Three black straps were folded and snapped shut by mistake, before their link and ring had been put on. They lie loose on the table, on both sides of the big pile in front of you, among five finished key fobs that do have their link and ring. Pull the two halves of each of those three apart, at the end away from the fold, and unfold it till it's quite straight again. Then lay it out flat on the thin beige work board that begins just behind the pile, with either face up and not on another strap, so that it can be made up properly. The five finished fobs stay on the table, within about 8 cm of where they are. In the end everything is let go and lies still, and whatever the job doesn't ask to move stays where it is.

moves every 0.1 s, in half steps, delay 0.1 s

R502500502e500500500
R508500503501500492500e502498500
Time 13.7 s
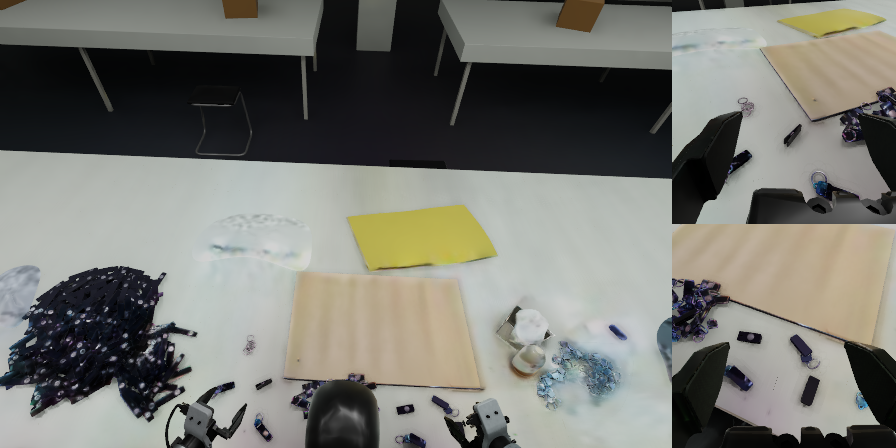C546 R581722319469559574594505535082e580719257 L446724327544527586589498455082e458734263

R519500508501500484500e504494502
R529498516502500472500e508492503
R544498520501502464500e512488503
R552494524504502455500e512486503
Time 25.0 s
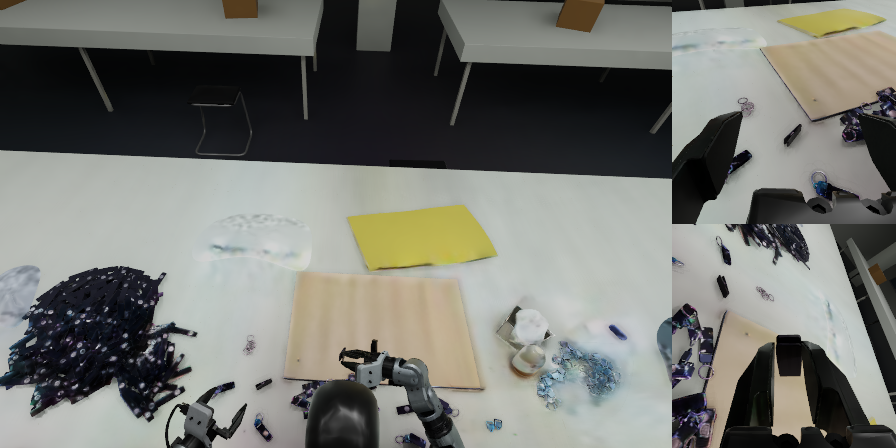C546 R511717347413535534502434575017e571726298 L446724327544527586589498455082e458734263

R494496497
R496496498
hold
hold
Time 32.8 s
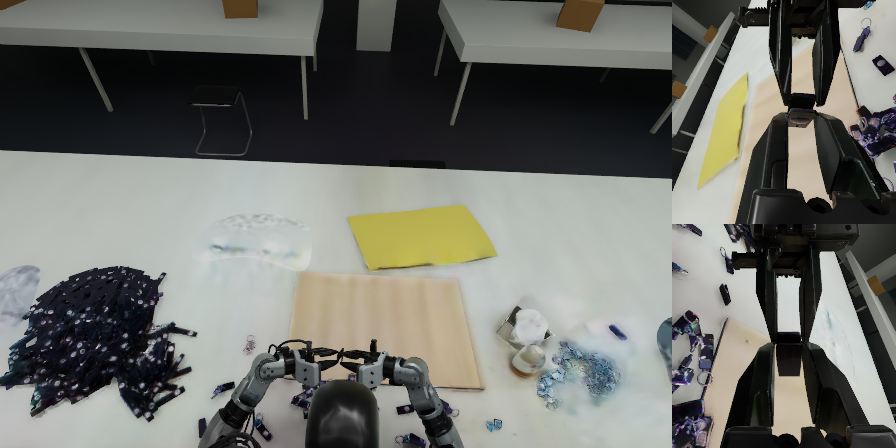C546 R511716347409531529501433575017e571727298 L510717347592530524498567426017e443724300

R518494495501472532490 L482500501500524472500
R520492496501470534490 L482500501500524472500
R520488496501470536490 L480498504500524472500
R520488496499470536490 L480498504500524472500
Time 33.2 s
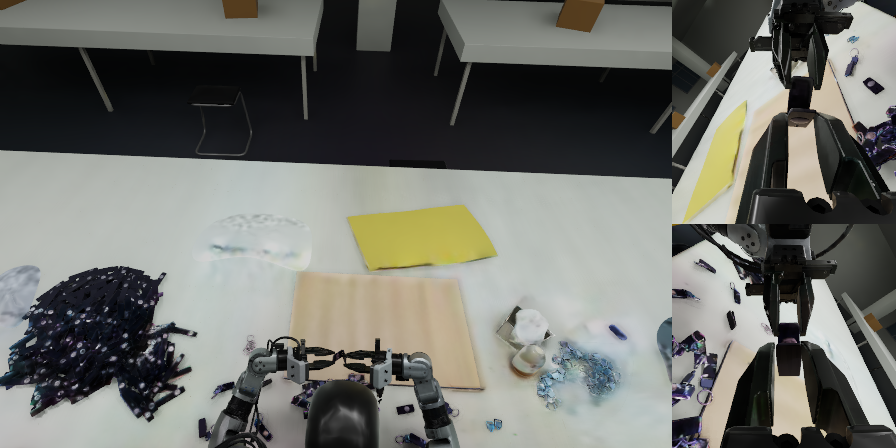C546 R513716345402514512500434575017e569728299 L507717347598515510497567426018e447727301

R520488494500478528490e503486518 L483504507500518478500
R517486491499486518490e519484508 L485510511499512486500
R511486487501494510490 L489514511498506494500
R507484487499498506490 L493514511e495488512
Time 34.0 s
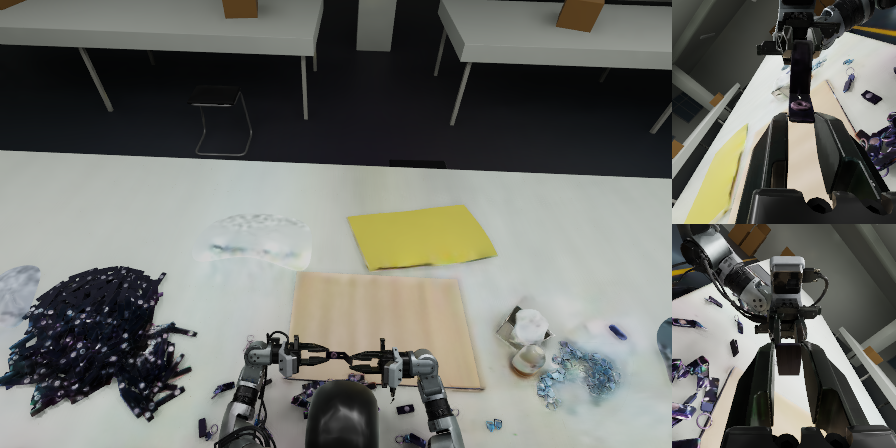C546 R516713343400500500500434576017e571725300 L504720350600503499497568427018e451727307

R497484490 L501510508
R497486492 L503510508e495490508
R498486494 L504508506e493488509
R500488496 L504506504498500500514
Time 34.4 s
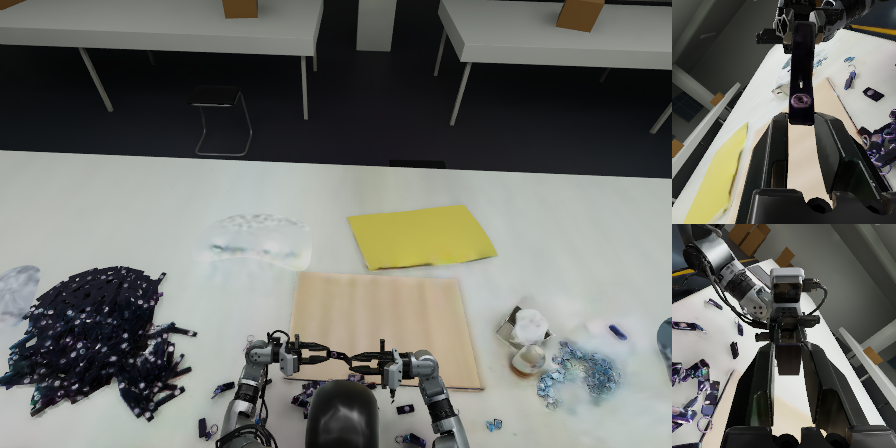C546 R516712342400500500500434575017e573724300 L504721351600503499497568427017e452727308

R502490498 L504504502498500498511
R502494500 L502500500500500498505
R502498498
hold
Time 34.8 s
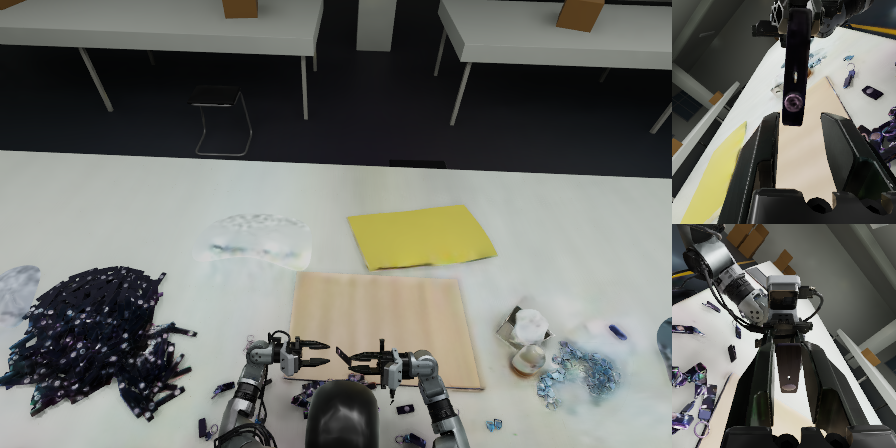C546 R516711341400498500501434575017e573724300 L505722351600503499497568426028e451726308

L500496502
R506500500 L498496502500500498510
R508500499 L494498502500500500510
R508500499 L492498501500500500506
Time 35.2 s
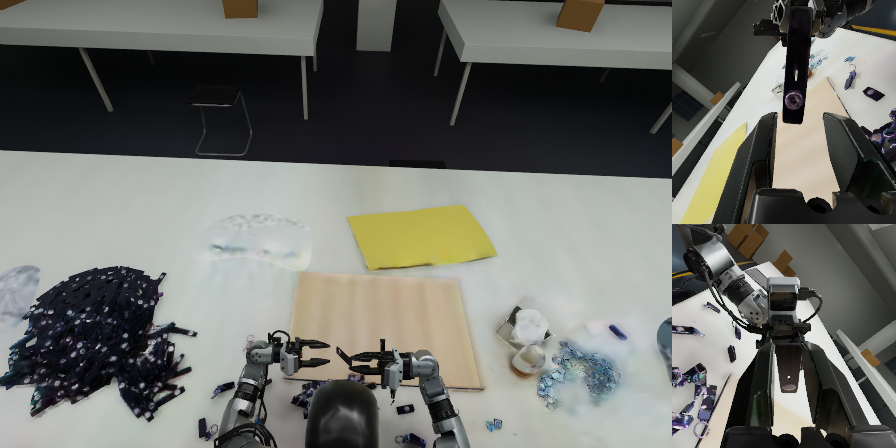C546 R516710341400498499501434575017e574724300 L504722351600502499498567426034e451726308

R508500501e512488501 L490500501
R510502501e514488501 L490500501
R508504499 L488500501e488486503
R506500500 L488498501e486484503
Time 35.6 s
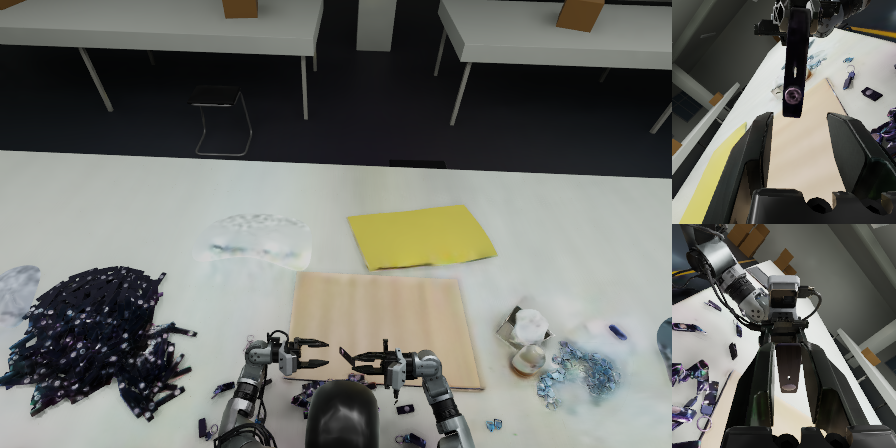C546 R518710341400499500501434575017e575722299 L503722351600502499497567426037e451726308

R508500501 L490500501
R510502501 L494500500
R508502501 L492498503
R504502502 L494500500
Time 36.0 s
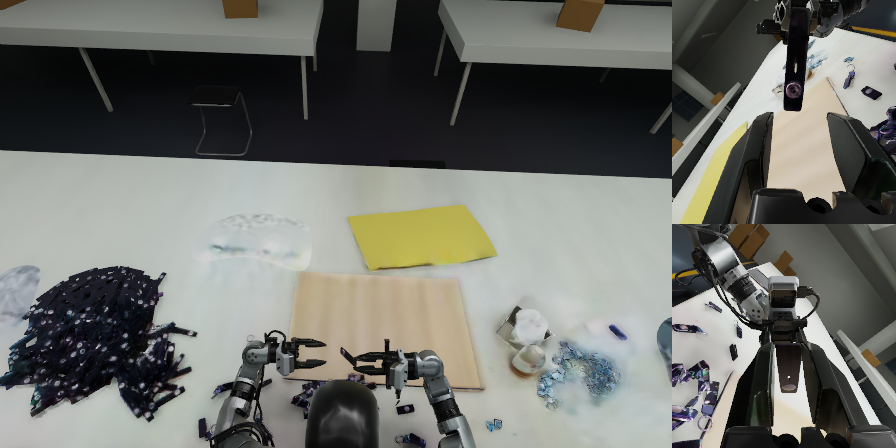C546 R519710341400498499501434575017e576722299 L502722351600502499498567426037e450724308

hold
hold
hold
hold
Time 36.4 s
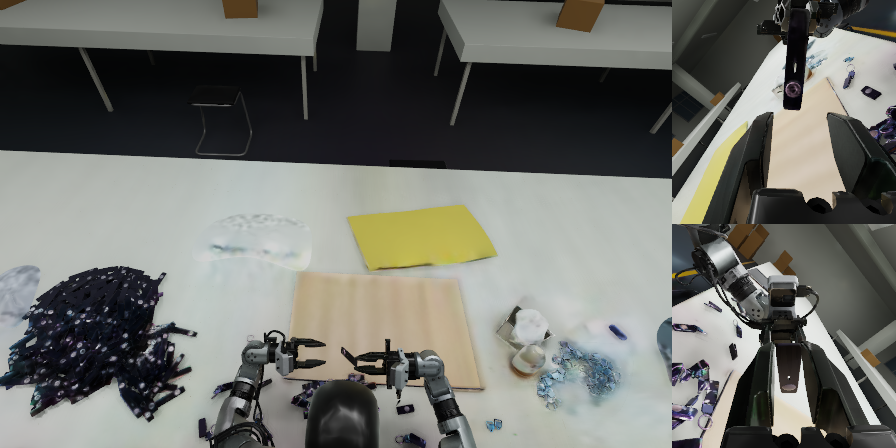C546 R519710341400498499501434575017e576722299 L502722351600502499498567426037e449724308

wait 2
R496506500500498496490e500498502
R484524499501494484490e499494512
R468550499501488466490e496484524
R458580497503484444490e495476535
R460608499506482425490e493466543
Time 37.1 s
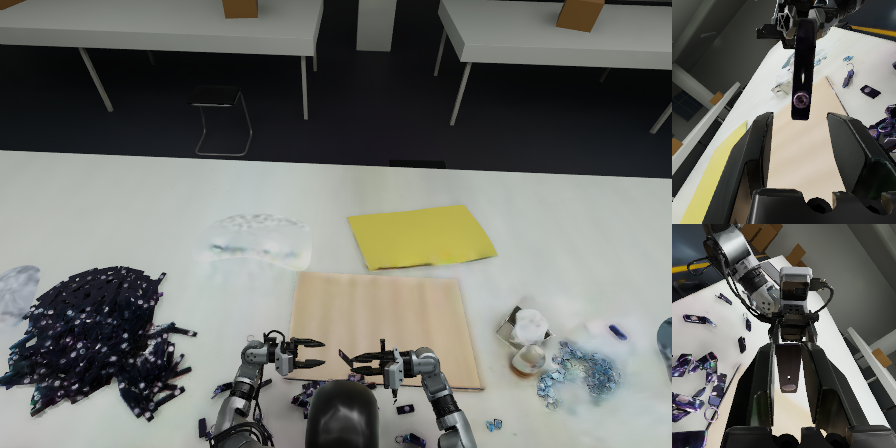C546 R515716341401514494486434574017e575719303 L501722351600503499497567426037e449724308

R476630506511484411490e492458547
R505644518516486398490e490452549
R539644533525490392490e488446547
R577632552533494387490e488442543
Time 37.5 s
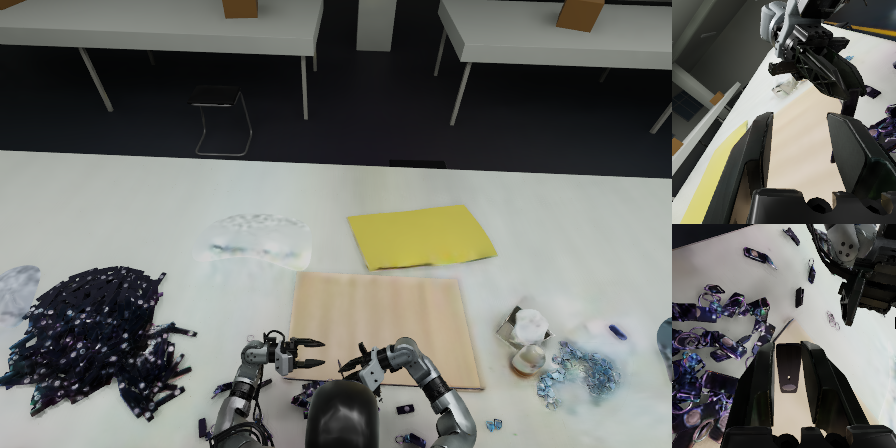C546 R513737344426566489444447563017e574711311 L501722351600502499498567426037e449724308

R608606571541498388490e489440537
R631574585545502392490e489440531
R642536597548504402490e490442525
R638506595547504412490e490448519
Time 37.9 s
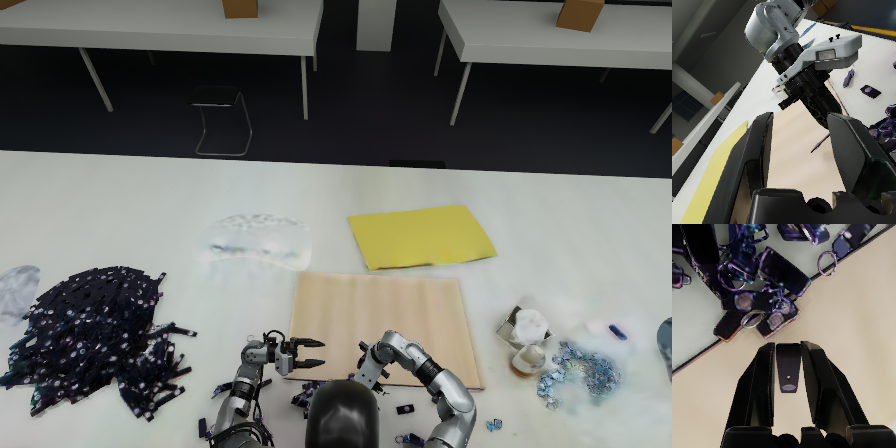C546 R532751356480597510417478552017e572701318 L501722351600502499498567426037e449724308

R624482590544504426490e491454515
R598472572537504443490e493464509
R568476551525504462490e496476504
R537484529514504481490e496488502
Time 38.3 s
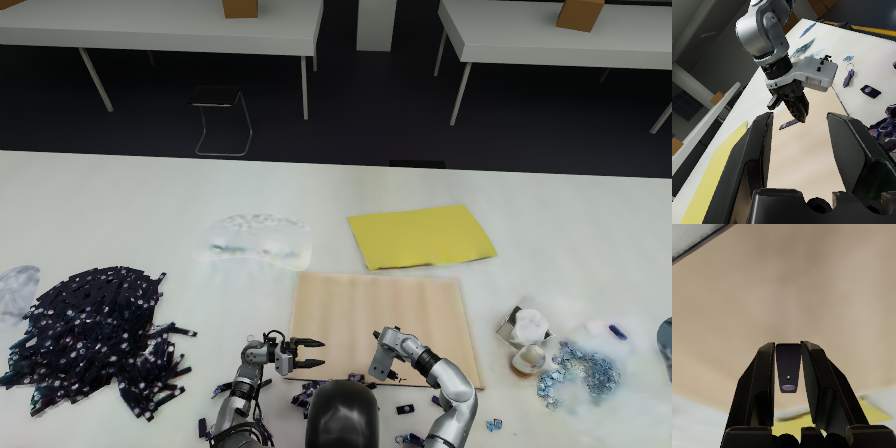C546 R547749367512595528413497549017e571694320 L501722351600502499498567426037e449724308

R517488517507502491490
R507490511506502496490
R505488514506500498490
R503488514506500498490
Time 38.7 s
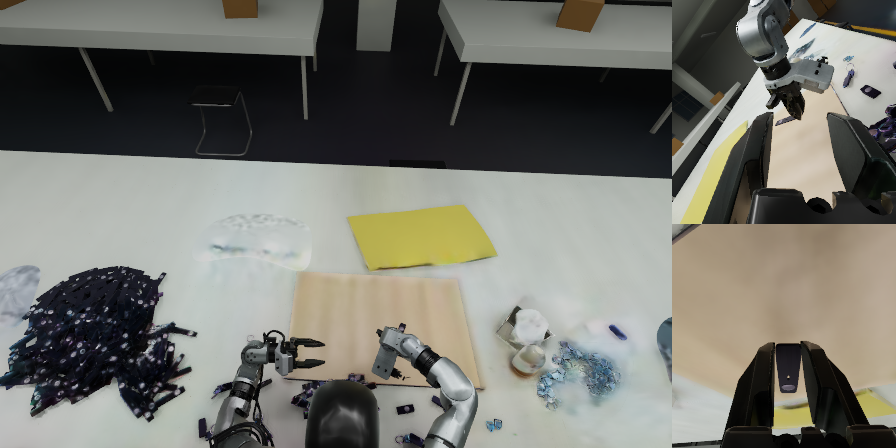C546 R550748368517594530413500550017e570693320 L501722351600502499498567426037e449724308

R503488514506500498490
R503492510
R500496504
hold
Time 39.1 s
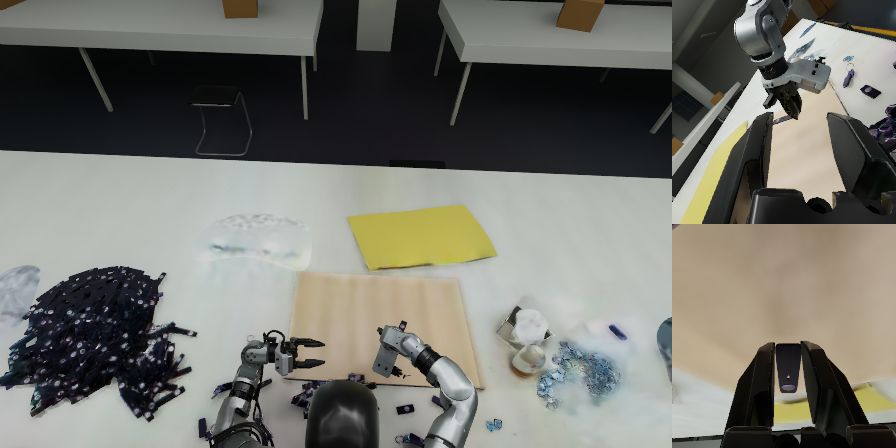C546 R551747369518593532413500550017e570693320 L501722351600502499498567426037e449724308

hold
hold
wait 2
R500534502e492518503
R500596502e478550506
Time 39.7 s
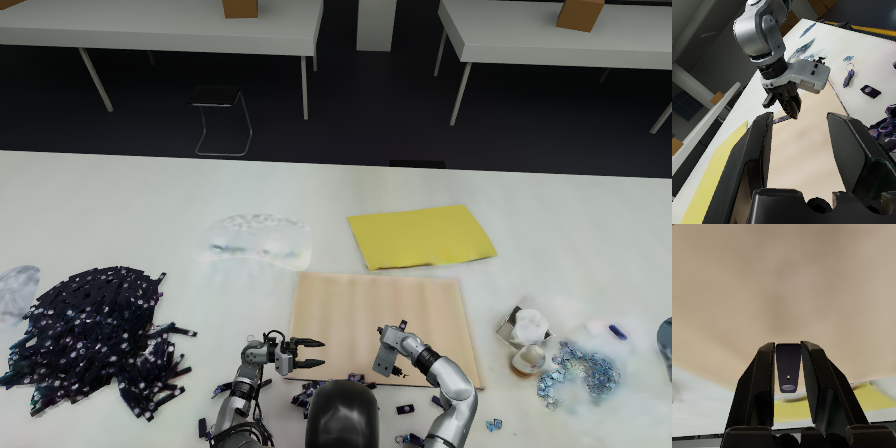C546 R550748370518593533413499550017e569695320 L501722351600502499498567426037e449724308

R502620500e474562504
R512578501e484540501
R514526503
R508506499
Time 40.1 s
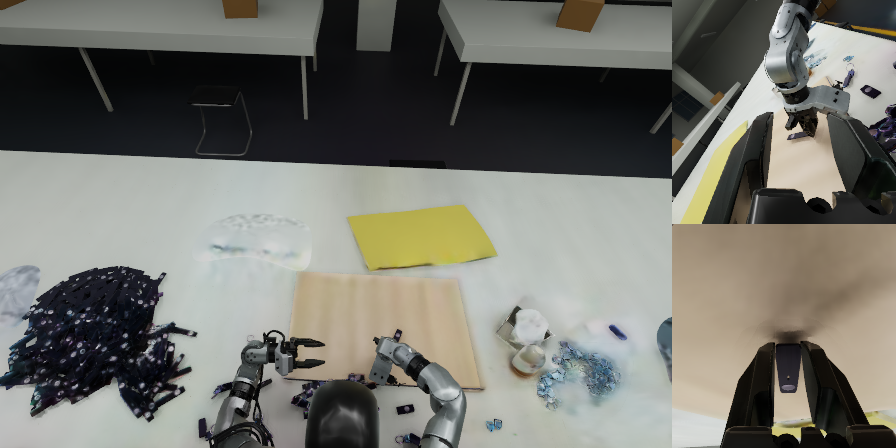C546 R550762370518593533413499550017e567701321 L501722351600502499498567426037e449724308

R504506496
R506506496
R506506496
R504504498
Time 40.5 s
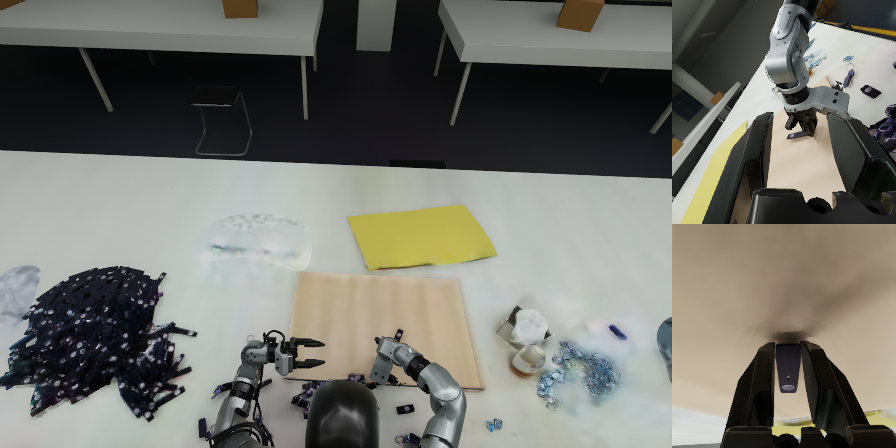C546 R550763370518593533414499550017e567701321 L501722351600502499498567426037e449724308

R502502498
hold
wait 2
R502500500500500500514
R502500500500500500511
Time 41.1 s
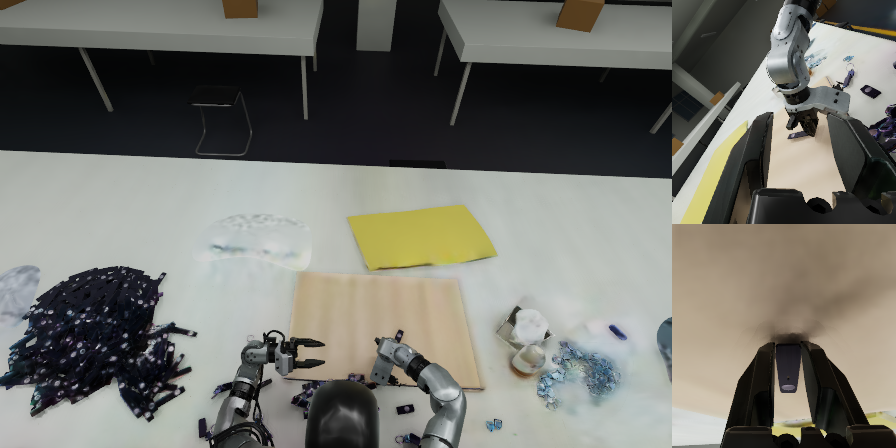C546 R550763370518593533414499550018e567701320 L501722351600502499498567426037e449724308

R500500500500500500508
hold
hold
hold
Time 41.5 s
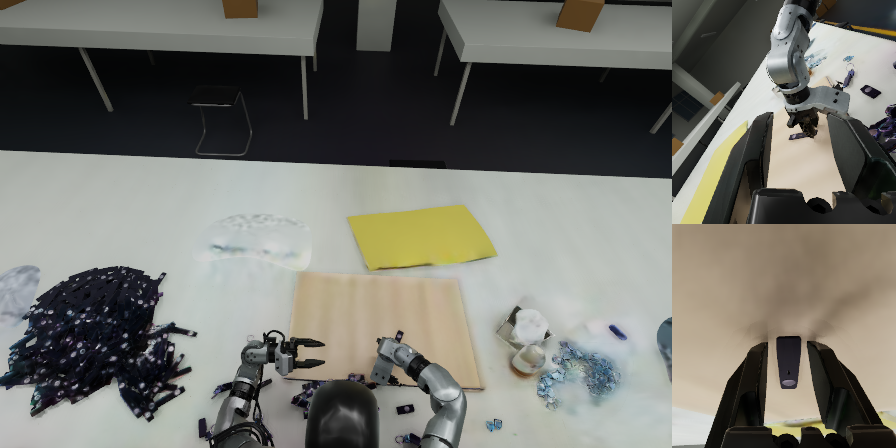C546 R551763370519593533414500550027e567701320 L501722351600502499498567426037e449724308

R500490500500500500511
R500478500500500500511
R496466500500500502506
R492470501
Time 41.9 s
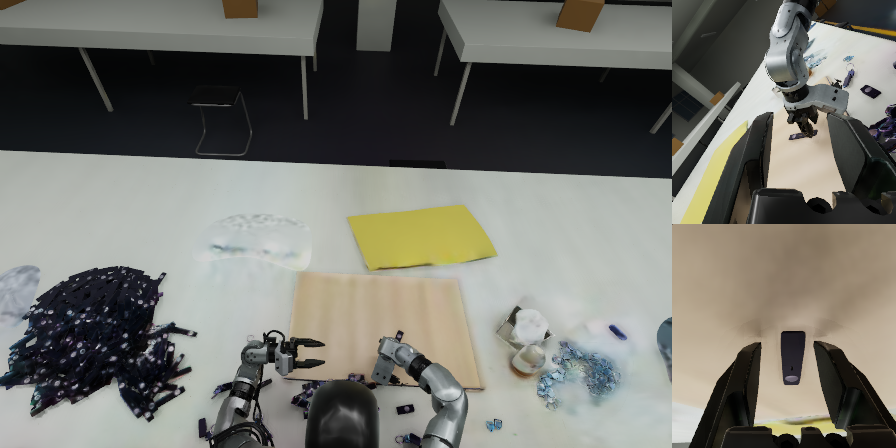C546 R552761370520592533414500550037e567700320 L501722351600502499498567426037e449724308

R492482501
R492492501
R494494502
R496494502
